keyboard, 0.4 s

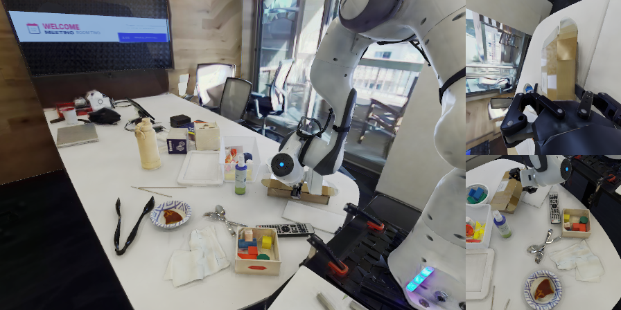R 296 552 823, 43 61 66, -15 77 -61, 87. Camera 642, 1 46 89, 100 -2 0

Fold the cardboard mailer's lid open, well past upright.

> d6 r55 w30
